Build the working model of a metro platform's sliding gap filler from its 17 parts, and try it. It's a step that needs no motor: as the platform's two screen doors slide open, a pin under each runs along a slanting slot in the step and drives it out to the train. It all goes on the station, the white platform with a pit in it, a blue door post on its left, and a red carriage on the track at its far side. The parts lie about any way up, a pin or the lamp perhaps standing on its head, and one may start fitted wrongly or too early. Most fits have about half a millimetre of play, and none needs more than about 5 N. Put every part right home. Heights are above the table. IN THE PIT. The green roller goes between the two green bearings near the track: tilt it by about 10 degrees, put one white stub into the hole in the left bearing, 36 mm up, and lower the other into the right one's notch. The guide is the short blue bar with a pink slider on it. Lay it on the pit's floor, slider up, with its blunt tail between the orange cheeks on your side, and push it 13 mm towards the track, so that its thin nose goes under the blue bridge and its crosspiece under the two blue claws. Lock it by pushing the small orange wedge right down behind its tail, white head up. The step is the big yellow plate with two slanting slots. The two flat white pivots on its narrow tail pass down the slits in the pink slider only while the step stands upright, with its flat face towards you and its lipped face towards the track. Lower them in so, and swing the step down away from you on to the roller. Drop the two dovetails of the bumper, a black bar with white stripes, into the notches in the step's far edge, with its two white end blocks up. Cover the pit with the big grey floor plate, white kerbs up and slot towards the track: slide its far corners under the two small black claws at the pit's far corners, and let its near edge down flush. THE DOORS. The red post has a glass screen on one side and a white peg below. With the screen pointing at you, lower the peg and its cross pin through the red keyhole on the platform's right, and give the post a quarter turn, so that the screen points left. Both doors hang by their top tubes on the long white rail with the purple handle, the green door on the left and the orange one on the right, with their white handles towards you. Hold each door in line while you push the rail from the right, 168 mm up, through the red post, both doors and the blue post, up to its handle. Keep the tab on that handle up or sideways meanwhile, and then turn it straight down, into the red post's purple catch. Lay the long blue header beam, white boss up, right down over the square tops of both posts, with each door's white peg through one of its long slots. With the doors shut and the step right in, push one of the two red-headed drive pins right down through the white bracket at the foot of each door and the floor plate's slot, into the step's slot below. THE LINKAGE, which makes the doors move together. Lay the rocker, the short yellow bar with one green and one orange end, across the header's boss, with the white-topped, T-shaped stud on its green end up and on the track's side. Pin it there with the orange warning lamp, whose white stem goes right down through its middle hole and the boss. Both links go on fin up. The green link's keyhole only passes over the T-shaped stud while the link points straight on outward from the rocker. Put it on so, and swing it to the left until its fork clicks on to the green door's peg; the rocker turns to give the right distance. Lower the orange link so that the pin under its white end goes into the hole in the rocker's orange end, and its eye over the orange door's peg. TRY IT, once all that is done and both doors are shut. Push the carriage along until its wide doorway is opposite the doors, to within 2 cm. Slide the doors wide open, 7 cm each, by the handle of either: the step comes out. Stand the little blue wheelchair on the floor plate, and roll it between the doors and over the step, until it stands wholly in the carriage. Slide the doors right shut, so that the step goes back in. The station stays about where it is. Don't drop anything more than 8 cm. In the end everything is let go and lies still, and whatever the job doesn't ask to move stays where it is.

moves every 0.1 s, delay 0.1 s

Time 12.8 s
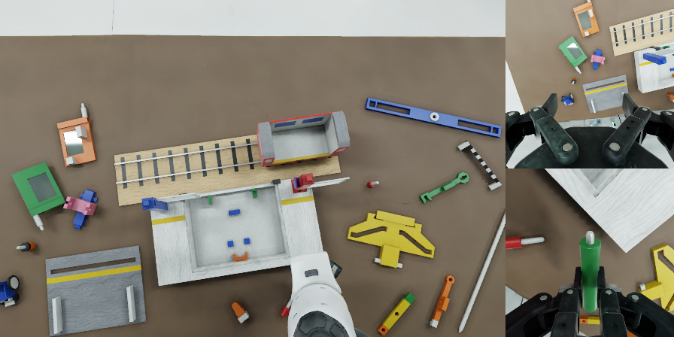C581 R538696224517599504567486573017e572593116 L392615266502600496600498491087e404583158

R456496533505556508490
R455499532504556508490
R455501532503556508490
R456503533502556508490
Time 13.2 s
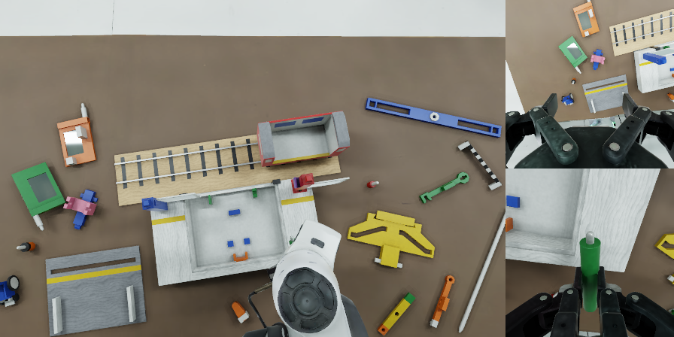C581 R529694235511599503595489528017e564595125 L392615266502600496600498491087e404583158

R457506533501556507490
R458510534501556505490
R458515535500556503490
R458520536499556502490
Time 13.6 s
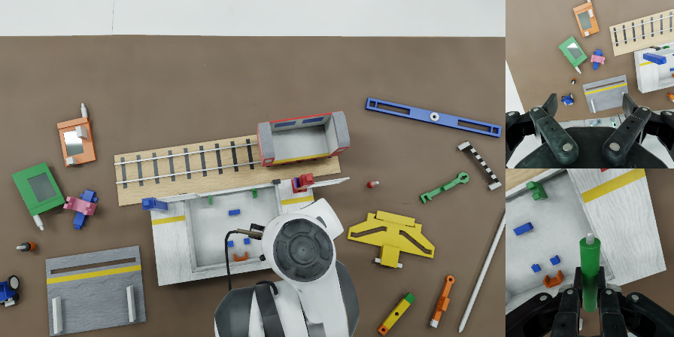C581 R518691247500600500595500469017e558598136 L392615266502600496600498491087e404583158

R458527537498556501490
R458531538497555500490
R460535536496553500490
R460538535495550500490
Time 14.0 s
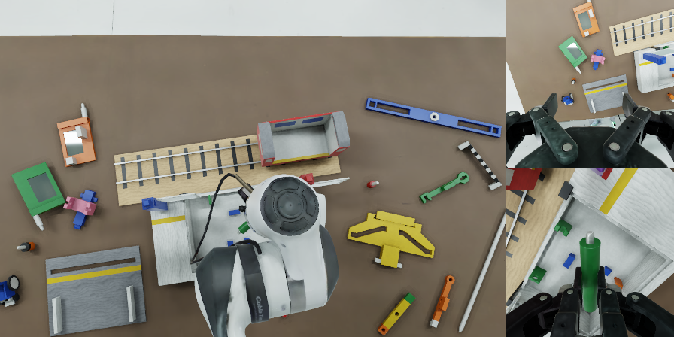C581 R508691259493600500561504421017e550605146 L392615266502600496600498491087e404583158

R465542528495541500490
R469546521496532500490
R477549510497519499490
R482550501497509498490
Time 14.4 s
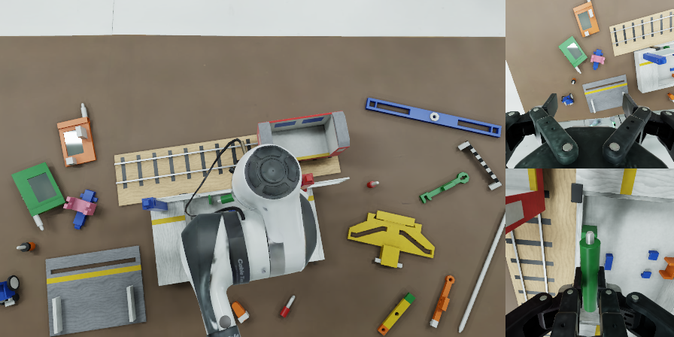C581 R501696269490600500522502402017e544614155 L392615266502600496600498491087e404583158

R486542496498503498490
R487534495
R488527496
R488523497
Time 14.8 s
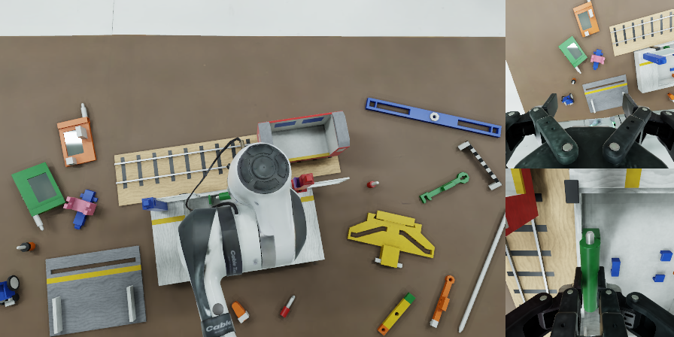C581 R500702269492600499516501401017e542618157 L392615266502600496600498491087e404583158

R488523497
R491522497
R495520498
R499514500
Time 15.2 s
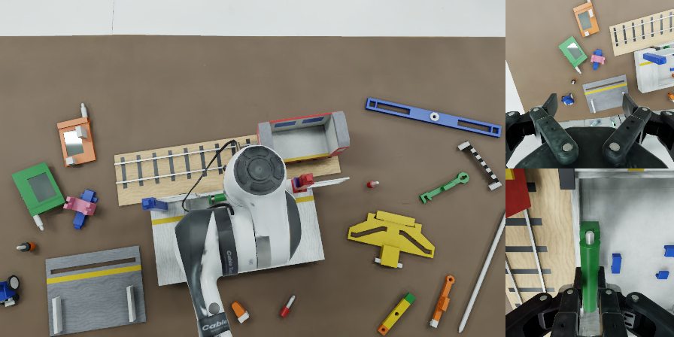C581 R497706268491600499516500401017e540620157 L392615266502600496600498491087e404583158

R501507500
hold
R501495500
R501493500
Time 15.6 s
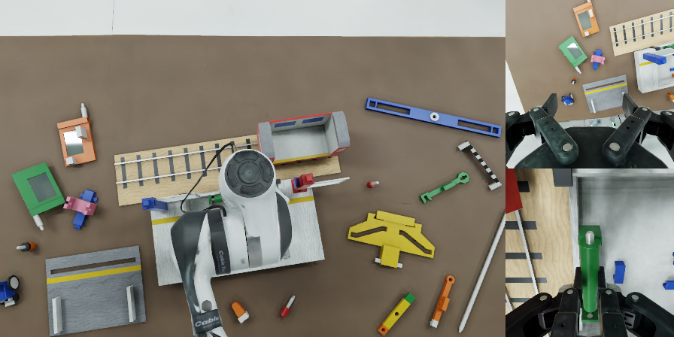C581 R497709269493600499516500401017e538624157 L392615266502600496600498491087e404583158

R501494499
R501496497
R500497496
R500498496
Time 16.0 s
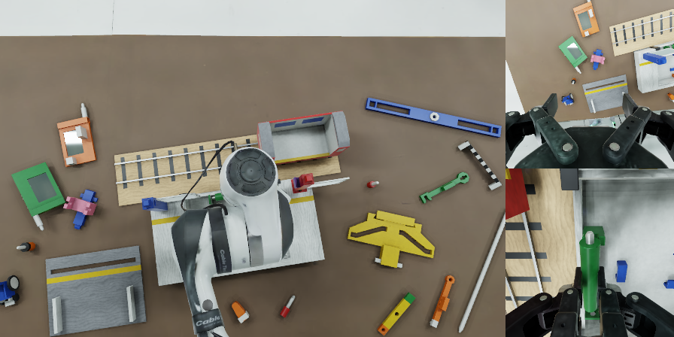C581 R497708269493600500516501401017e538623157 L392615266502600496600498491087e404583158

R499498496
R499498497
R499498497
R500499497
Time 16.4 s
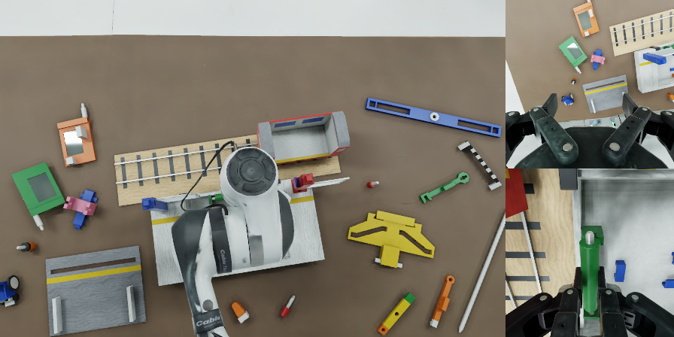C581 R497708269492600499516500401017e538623157 L392615266502600496600498491087e404583158

R500500498
R501501498
R501502498
R501503498
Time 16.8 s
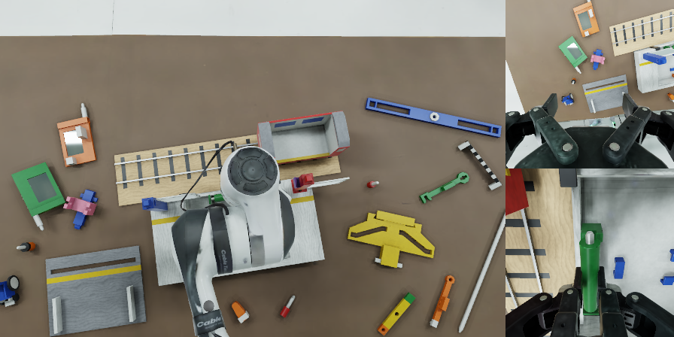C581 R497707269492600499516500401017e539623157 L392615266502600496600498491087e404583158

R501502498
hold
hold
hold
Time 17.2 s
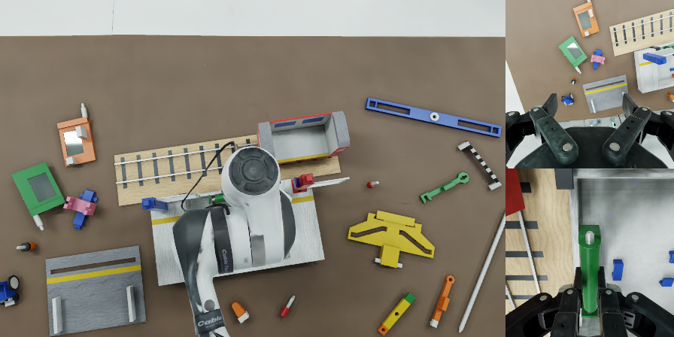C581 R497707268491600498516500401017e539622157 L392615266502600496600498491087e404583158

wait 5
R500501501501501500490
R500501501502502500490
hold
hold
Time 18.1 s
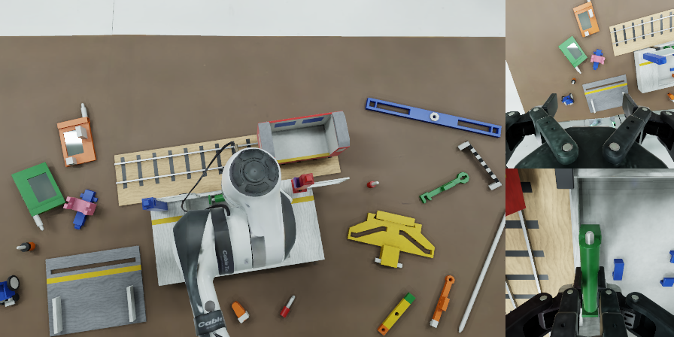C581 R497708269492600500516501401017e539622156 L392615266502600496600498491087e404583158

hold
hold
R500498501
R500498501
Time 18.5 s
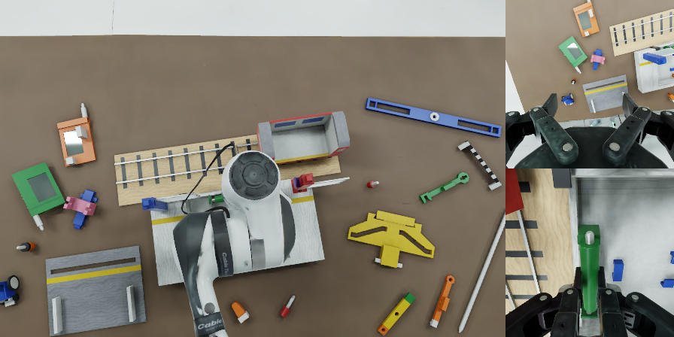C581 R497708268491600500516501401017e539622156 L392615266502600496600498491087e404583158

R498499501
R497500501
R495501500
R494501500
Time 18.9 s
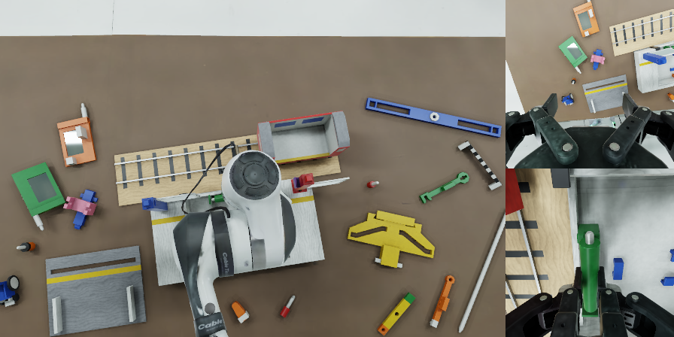C581 R497708268491600500515501401017e539622156 L392615266502600496600498491087e404583158

R492501500
R492502501
R492502501
R492502501
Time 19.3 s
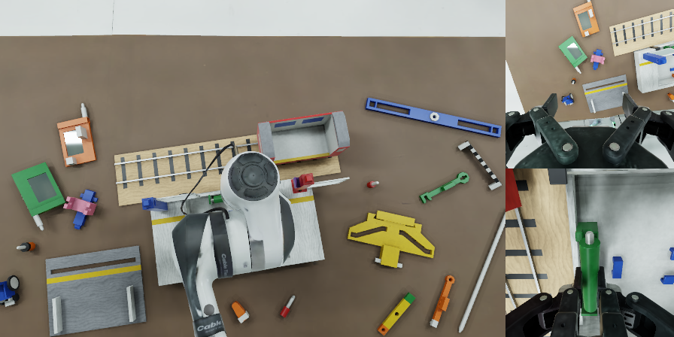C581 R496708268491600500514501401017e539622155 L392615266502600496600498491087e404583158

R492502501
R493502501
R493502501
R493502501
R493502501
R493501501
R494501501
R495501500
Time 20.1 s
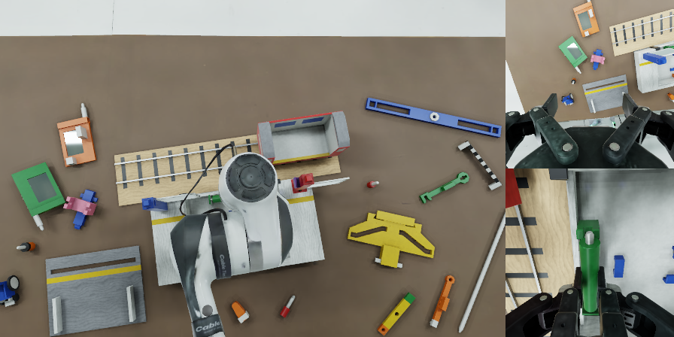C581 R495708268491600501514502401017e539622155 L392615266502600496600498491087e404583158

R499501501
hold
hold
hold
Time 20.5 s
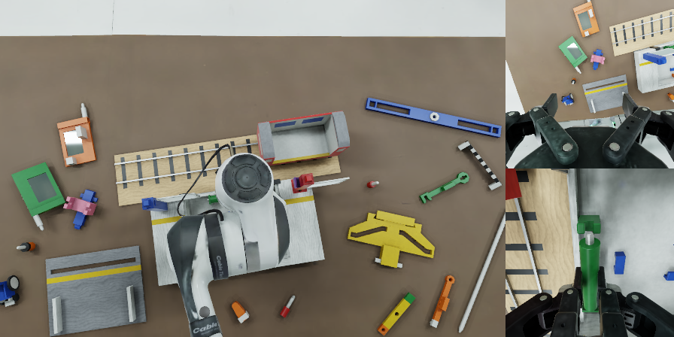C581 R494708268491600501515502401017e538623156 L392615266502600496600498491087e404583158

hold
hold
hold
hold
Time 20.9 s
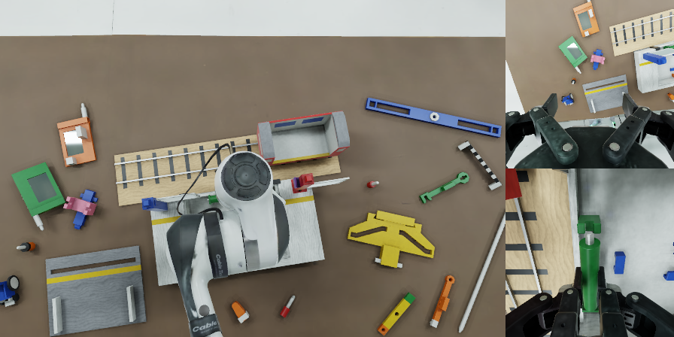C581 R494708268491600500514501401017e538623156 L392615266502600496600498491087e404583158

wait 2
R500502500500500502490
R498504500500500503490
R498505500499500506490
R498506500499499508490
R498507500499499510490
R498506499499500510490
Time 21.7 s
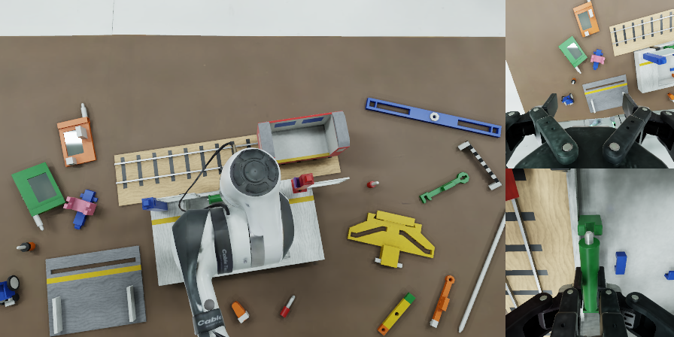C581 R494709268487599498514500401017e539623157 L392615266502600496600498491087e404583158

R499505498500500509490
R499506498500500509490
R499508498501499509490
R499509498501499508490
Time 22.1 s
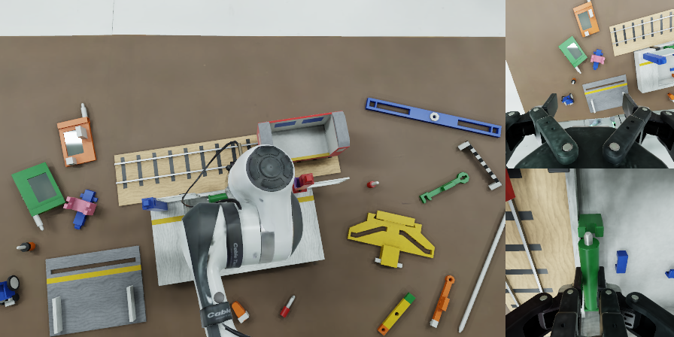C581 R494709269481598497514499401017e539622157 L392615266502600496600498491087e404583158

R500509498501499507490
R500509498501499505490
R500509498501499504490
R500509498501499503490
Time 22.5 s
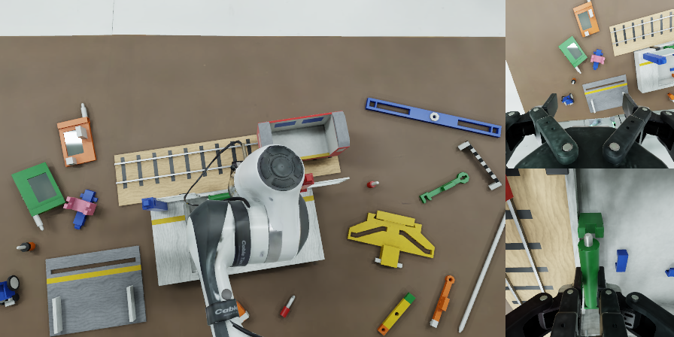C581 R494709269477597497514500401017e540621157 L392615266502600496600498491087e404583158

R500509498501499503490
R500509498501499503490
R500509498501499503490
R500509498501499503490
R500509498501499503490
R500509498501499503490
R500509498501499503490
R500509498501499503490
R500509498501499503490
R500509498501499503490
R500509498501499503490
R500508498501499501490
R500507498502499500490
R500506498502499499490
R500505498502499497490
R499505499502499496490
R499504499502499496490
R499504498502499496490
R498504498502500496490
R499504497502500496490
R499504497502500496490
R500504497502500496490
R501504497502500496490
R501504498502500496490
R501504499502500496490
R501504500502500496490
R500504500502500496490
R499504500502500496490
R498504500502500496490
R498504499502500496490
R497504498502500496490
R498504497502500496490
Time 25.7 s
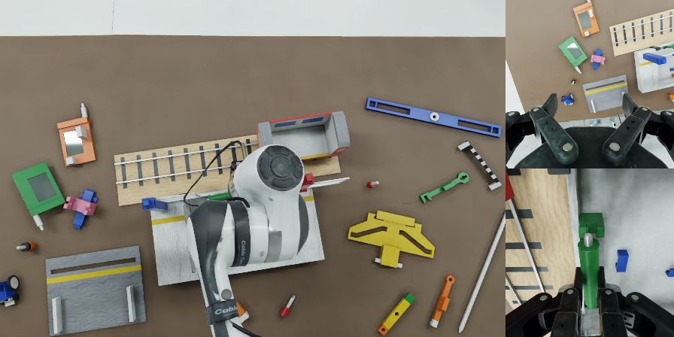C581 R494709269478597497515500401017e540621157 L392615266502600496600498491087e404583158

R498504496502500496490
R499504496502500497490
R500504496502500497490
R501504496502500497490
R502504497502500497490
R502504498502500497490
R501504499502500497490
R501504500502500497490
R500504500502500497490
R500504499502500497490
R499504498502500497490
R500505498
R500506498501500499490
R500507498501500500490
R500508498501500501490
R500508498501500502490
R500509498501500504490
R500509498501500504490
R500509498501500504490
R500509498501500503490
R500509498
R500509498
R500509498
R500509498
R500509498
R500509498
R500509498
R500509498
R500509498
R500509498
R500508498501500501490
R500507498501500498490
R500506498502500496490
R500504498502500494490
R500503498502500492490
R500502498503500491490
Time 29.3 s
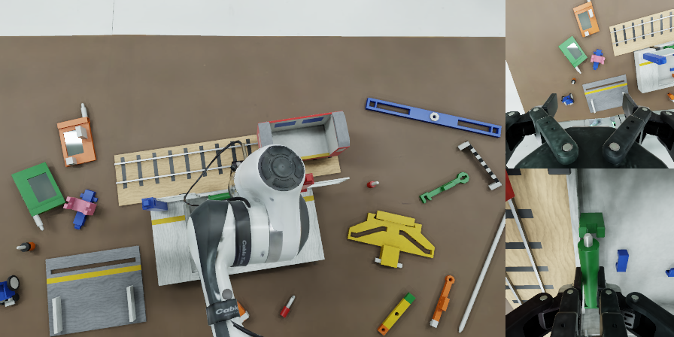C581 R494709269477597497515500401017e540621157 L392615266502600496600498491087e404583158

R500501498503500490490
R500501498503500489490
R500500497503501489490
R500500497502501489490
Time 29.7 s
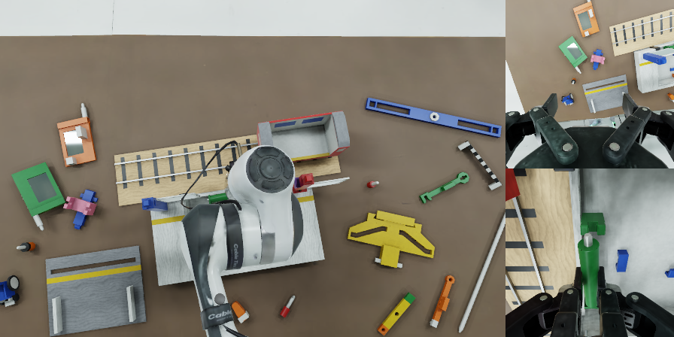C581 R494708269483599498515501401017e540621157 L392615266502600496600498491087e404583158

R500501497502501491490
R500501497502501492490
R500502497502500494490
R500502497502500494490
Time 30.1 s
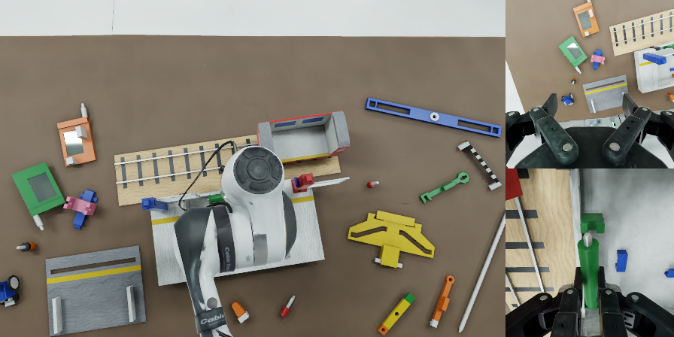C581 R494708269487599498515500401017e539622157 L392615266502600496600498491087e404583158

R500502497502500495490
R500502497502500495490
R500502497502500495490
R500502497502500495490
R500502497502500495490
R500502497502500495490
R500502497502500495490
R500502497502500495490
R500502497502500495490
R500502497502500495490
R500502497502500495490
R500502497502500495490
R500502497502500495490
R500502497502500495490
R500502497502500495490
R500502497502500495490
R500502497502500495490
R500502497502500495490
R500502497502501495490
R504502498502501495490
R508501499502501495490
R511500499502501495490
R515500500502501495490
R515500499502501495490
R515500499502501495490
R515500499502501495490
R515500499502501495490
R515500499502501495490
R514500499502500495490
R514500500501500495490
R514500500501500496490
R514501500500500497490
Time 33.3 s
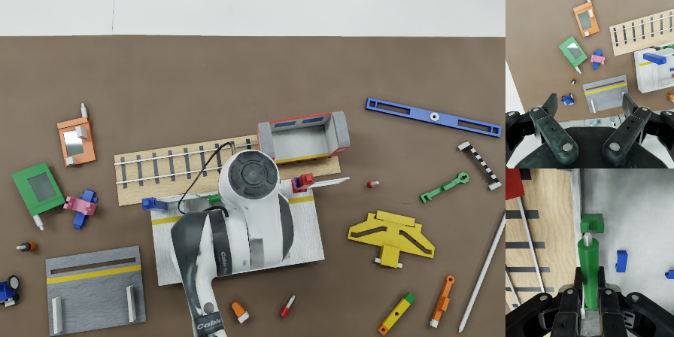C581 R494707269489599500515502401017e539622156 L392615266502600496600498491087e404583158

R514501500
R514501500
R514501500499500497490
R514501500498500497490
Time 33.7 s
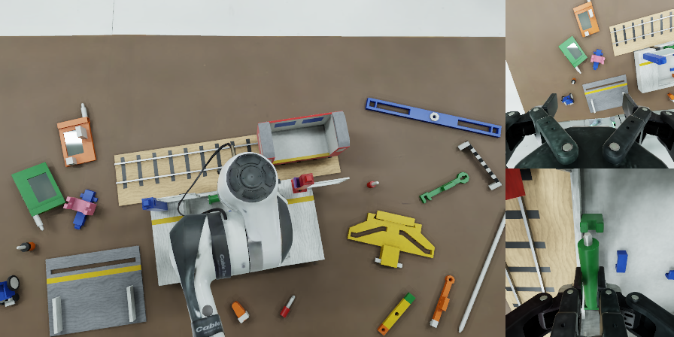C581 R494707269489599501515503401017e539622156 L392615266502600496600498491087e404583158

R514501500498500497490
R514501500
R514501500
R514501500
R514501500
R514501500
R514501500
R514502500498500498490
R513502500498500499490
R512502500497500500490
R512502500497501501490
R511503500497501501490
R511503500496501502490
R511503500496501502490
R511503500496501502490
R511503500496501502490
R511503500496501502490
R511503500496501502490
R511503500496501502490
R509503500496501502490
R507503500496501502490
R506503500496501502490
R504503499496501502490
R502504499496501502490
R501504499496500502490
R501504499497500502490
R501504499497500502490
R501504499497500502490
R501504499497500502490
R501504499497500502490
R501504499497500502490
R501503499497500502490
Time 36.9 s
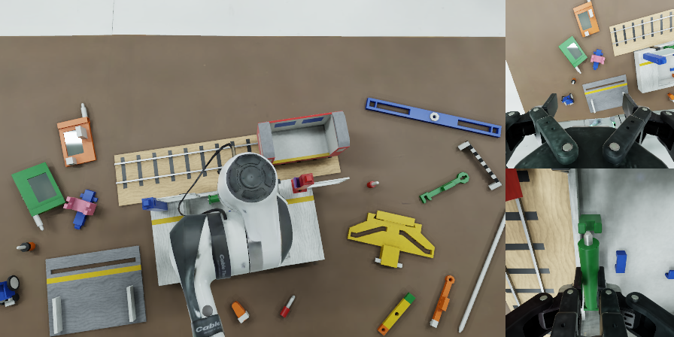C581 R494708268490599501513502401017e539622156 L392615266502600496600498491087e404583158

R500503499497500502490
R496501499498499502490
R490497499500498503490
R488497498500498503490
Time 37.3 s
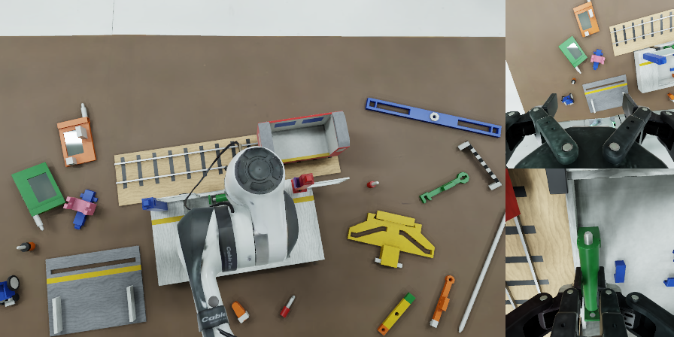C581 R497709269490599498512499401017e539622157 L392615266502600496600498491087e404583158

R488497498
R489497499
R492496500
R493496500
